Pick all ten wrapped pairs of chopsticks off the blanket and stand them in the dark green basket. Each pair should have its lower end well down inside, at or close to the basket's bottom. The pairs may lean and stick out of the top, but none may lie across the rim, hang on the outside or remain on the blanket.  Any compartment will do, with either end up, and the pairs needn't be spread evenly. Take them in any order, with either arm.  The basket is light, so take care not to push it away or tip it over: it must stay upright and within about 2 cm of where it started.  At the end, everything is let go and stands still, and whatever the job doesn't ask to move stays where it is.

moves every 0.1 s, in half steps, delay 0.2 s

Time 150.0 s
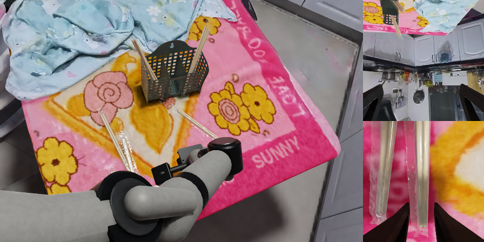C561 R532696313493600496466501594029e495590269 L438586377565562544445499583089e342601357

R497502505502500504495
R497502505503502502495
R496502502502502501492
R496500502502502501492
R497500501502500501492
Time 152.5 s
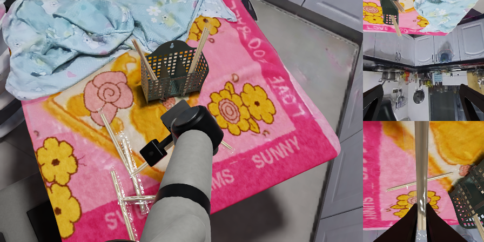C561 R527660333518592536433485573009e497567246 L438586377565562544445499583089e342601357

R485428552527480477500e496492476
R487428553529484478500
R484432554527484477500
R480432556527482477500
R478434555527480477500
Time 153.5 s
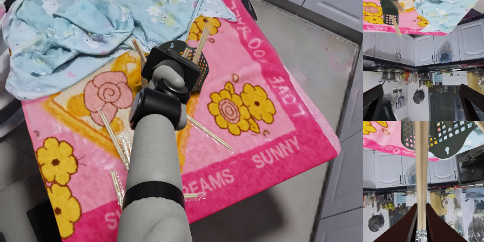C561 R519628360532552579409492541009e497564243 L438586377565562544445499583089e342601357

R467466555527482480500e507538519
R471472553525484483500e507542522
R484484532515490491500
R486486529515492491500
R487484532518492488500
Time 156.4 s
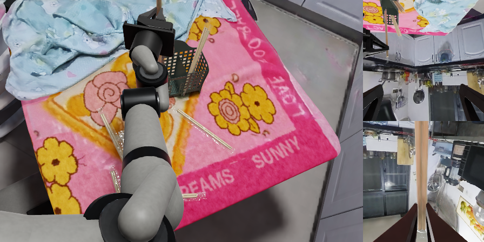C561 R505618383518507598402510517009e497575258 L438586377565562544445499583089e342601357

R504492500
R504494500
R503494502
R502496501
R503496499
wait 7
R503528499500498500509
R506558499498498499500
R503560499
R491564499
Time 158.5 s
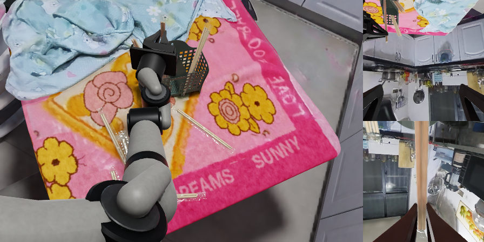C561 R508635382519507598402511518010e495583264 L438586377565562544445499583089e342601357

R488546500e488520526
R489536502e486512529
R493528503
R492518502
R491514499499498502520
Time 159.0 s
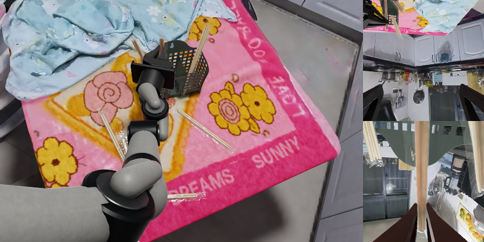C561 R508647382519507598402510518010e493590269 L438586377565562544445499583089e342601357

R493512500499500502520e496500509
R494506498500500500513e496498509
R491506499
hold
R497502501
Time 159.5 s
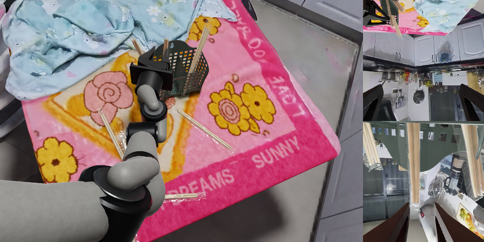C561 R508649382519507598402510518028e492591271 L438586377565562544445499583089e342601357

R497504501
R495478482498502503500
R493452467497504505500
R497458453492514512500
R510484444486526517500
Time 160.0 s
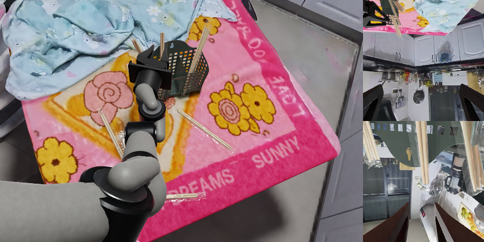C561 R506645381519506598402507518029e493588269 L438586377565562544445499583089e342601357

R501512432480528523500
R496520428480526523500
R501522425482528520500
R500528423482528520500
R498524448487516513500
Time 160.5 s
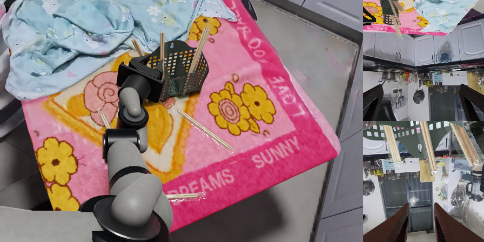C561 R505642367536521591408494539029e496576258 L438586377565562544445499583089e342601357

R497526450488514511500
R497530438486520515500
R492530447489516514500
R494530446487516513500
R495534437485522516500
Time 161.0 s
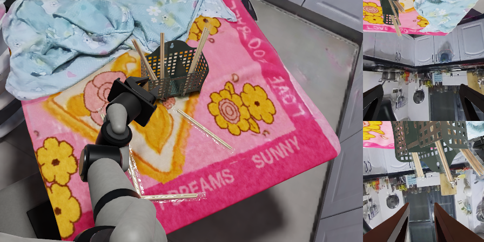C561 R504648353547536580417487555029e496573251 L438586377565562544445499583089e342601357

R491530444489518514500e498504466
R492534442487518513500e498510466
R489540436485520516500
R485536445487516516500
R489538443487516516500
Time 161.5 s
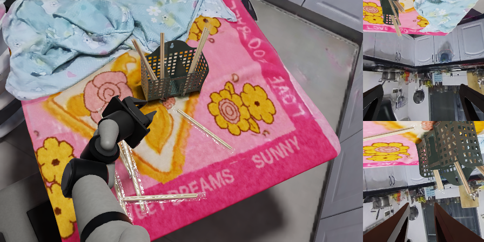C561 R503654340555549568429484569029e496572244 L438586377565562544445499583089e342601357

R487544432485520516500
R486538441487518513500
R485538442487520516500
R485538438486522517500e495518468
R485536445489518514500e495520468
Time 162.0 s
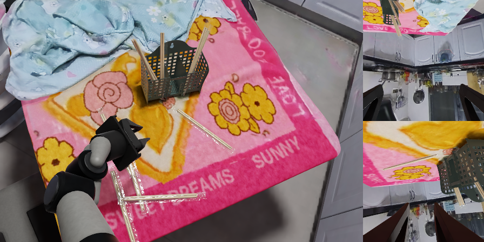C561 R501662327558562553443484581029e495573239 L438586377565562544445499583089e342601357

R487540444487518513500
R487538444486522515500
R486532452489518514500
R487534451489520514500
R485536450487522516500
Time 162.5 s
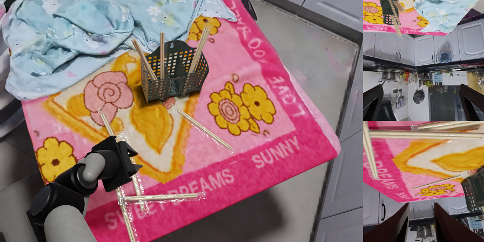C561 R499670313558574535460488591029e494576233 L438586377565562544445499583089e342601357

R485534457489518514500
R489528469492516512500
R491526473492516509500e496522488
R491524473492514509500
R488522478492510509500
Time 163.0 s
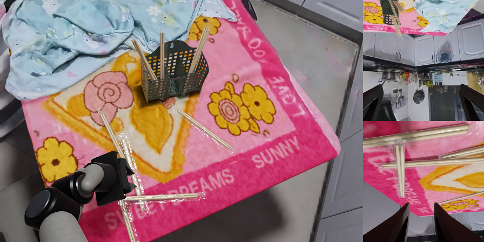C561 R497677304554582519476493597029e494579231 L438586377565562544445499583089e342601357

R489516483495508508500
R492516490496508507500
R492516490496506507500
R492514490496506507500
R494514491495506504500
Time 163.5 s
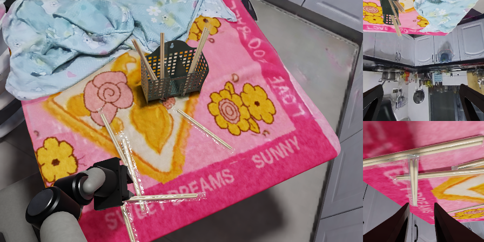C561 R496681300551585511485496599029e493582230 L438586377565562544445499583089e342601357

R495514492495506504500
R493516493497506505500
R496510495498504503500
R496508495
R495506497
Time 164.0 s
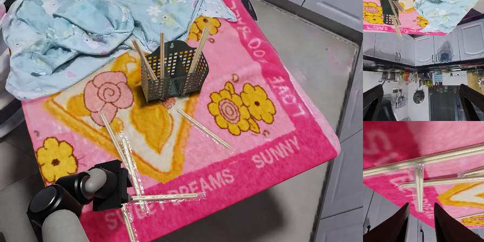C561 R495683298549587506489499599029e493583230 L438586377565562544445499583089e342601357

R496504500
R496504500
R496504500
R496504500
R497504498
R497504498
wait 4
R503520499
R504538500
R500538500
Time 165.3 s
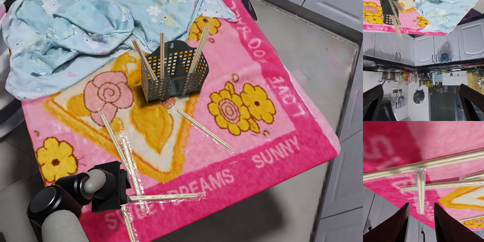C561 R495685298548588505490500600029e493585231 L438586377565562544445499583089e342601357

R493528503
R498518506
R501514506
R501510506
R500508504
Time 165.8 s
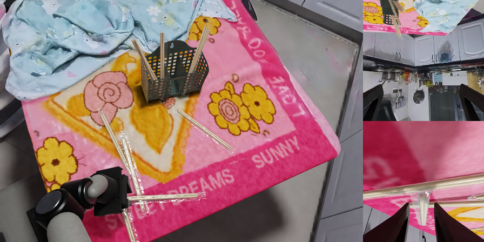C561 R495692297548588504491501600029e493590232 L438586377565562544445499583089e342601357

R501506506
R501504506
R500500507503500499495
R501498506503500499495
R501498506500500500492
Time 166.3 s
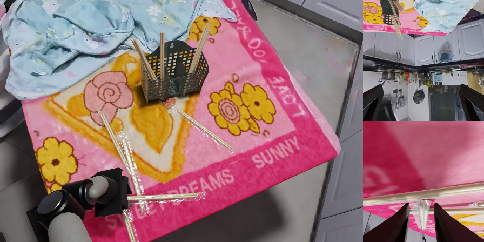C561 R495694297548588504491501600029e493591233 L438586377565562544445499583089e342601357

R502498504500500500492
R501498503500498500492
R500500500500498500492
R500500500501500498493
R500500500500500500495
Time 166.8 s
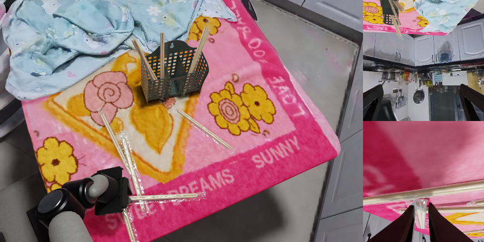C561 R495694298548588504491500600014e493591233 L438586377565562544445499583089e342601357

R500500500500498500495
R500500500500498500495
R500500500500498500495
R500474500501498498506
R501450498
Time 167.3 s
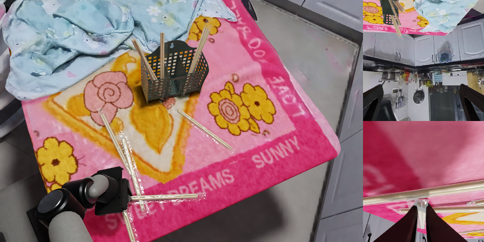C561 R495694298548588504491500600009e493591233 L438586377565562544445499583089e342601357

R504428512501506510500
R511422524500512522500
R514412548503516525500
R514410559504516527500
R508416565503514528500e507482500
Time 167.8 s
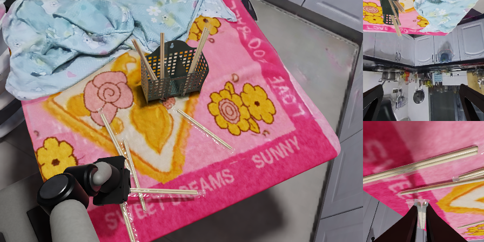C561 R495681301538593502498499600009e494583230 L438586377565562544445499583089e342601357

R508418569503514528500e509492508
R505424573505514529500
R495430573505512529500
R500430577506510528500
R503428580506510528500
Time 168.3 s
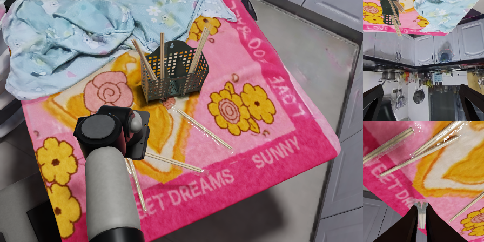C561 R498662317516599501512497599009e496579232 L438586377565562544445499583089e342601357

R500428581506510528500
R499428583508510529500
R499428585508510529500
R501428587509510527500
R496430588509510530500e503486569
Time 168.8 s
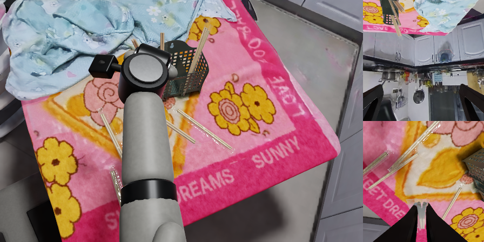C561 R499642339488599507526497596009e499581244 L438586377565562544445499583089e342601357

R496430590511510531500e499478571
R502428592512512529500
R500430595514512530500
R492448583512508529500
R490462574511508526500e487486561
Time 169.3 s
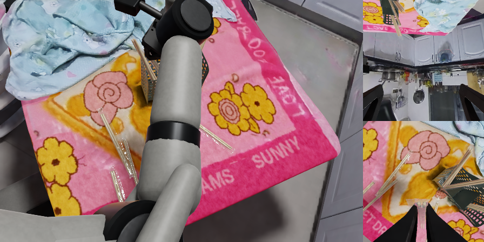C561 R501626360463591518539498592009e499580261 L438586377565562544445499583089e342601357

R490472556510504521500e488478547
R496478550509504515500
R494480546509504515500
R493484543509504515500
R493490533508502513500
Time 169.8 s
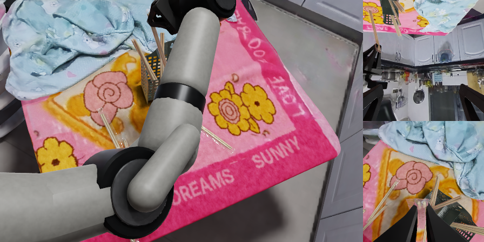C561 R500618375447580528546500589009e497579274 L438586377565562544445499583089e342601357

R494496520505502508500e494484517
R494496517503500507500e493478515
R501494517505502503500
R497490519507502504500
R498492518505502503500
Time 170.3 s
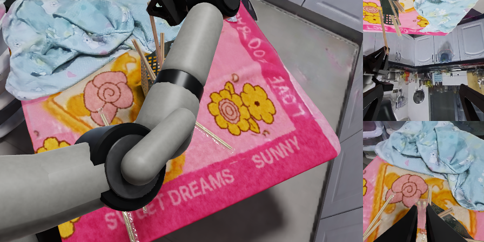C561 R499617381440573532549502587009e494578280 L438586377565562544445499583089e342601357

R497496515505500503500e493488515
R499496513505500503500e494486513
R501496513503502502500
R497492515
R496492509
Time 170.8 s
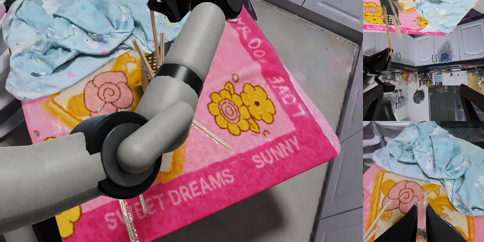C561 R499617384437569535550502586009e493577282 L438586377565562544445499583089e342601357

R501492506
R503494502
R503494502
R503494502
R502494504
R502494504
R503494502
R503496502
R503496502
hold
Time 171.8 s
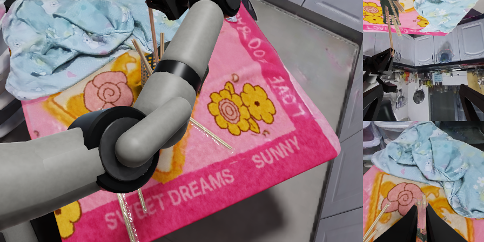C561 R498616386437569536550501586009e493577284 L438586377565562544445499583089e342601357

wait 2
R504528498500500500509
R508558495
R504554493
R505562492
R506568494
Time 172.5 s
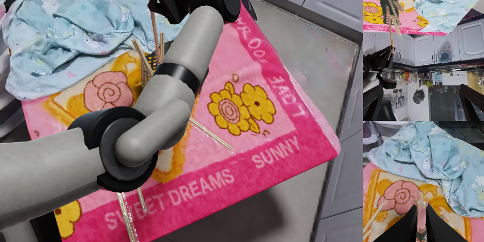C561 R500621386437569537550500586010e492579284 L438586377565562544445499583089e342601357

R504578493
R504584491
R506578494
R501556498e486512522
R494542498
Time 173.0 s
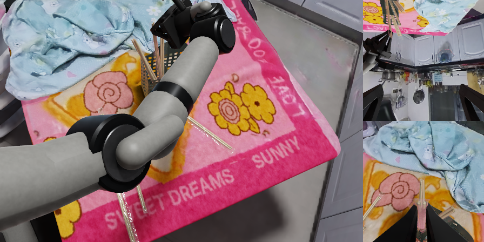C561 R502637384438569537550500586010e491585286 L438586377565562544445499583089e342601357

R496534500
R497526501
R498526496
R497514498499500502520
R496506500499500502520
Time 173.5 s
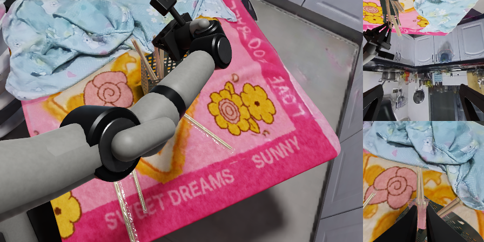C561 R503646384438569537551500586010e488587290 L438586377565562544445499583089e342601357

R494504498499498502513
R494504498
R495506497
R496508495
R496508495
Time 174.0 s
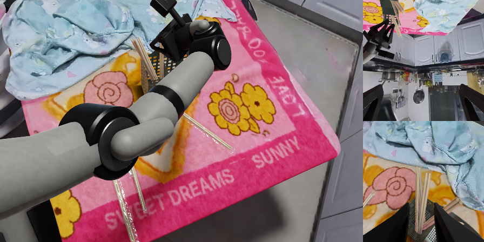C561 R503646384438569537551499586029e488587290 L438586377565562544445499583089e342601357

R508480488494502498500
R519454479492504497500
R515464467485512486500
R502492456480520480500
R480534446476520482500
R478548450479518484500
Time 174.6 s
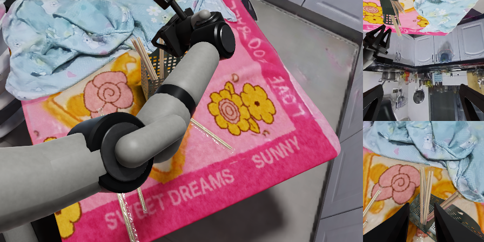C561 R504640381441573536554502584029e491583285 L438586377565562544445499583089e342601357

R476548456483516486500
R467546462486514489500
R462548463488514490500
R461554461485512490500
R462556459485512490500
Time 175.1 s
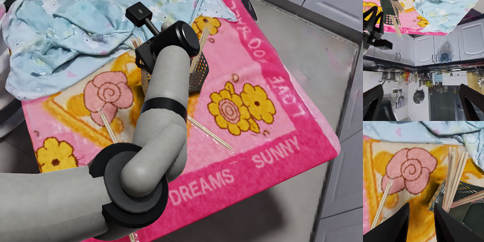C561 R495651371458586530567506574029e495580273 L438586377565562544445499583089e342601357

R460556462488514490500
R457556463487512491500
R455562459485512493500
R455562459487514491500
R448558462487512491500
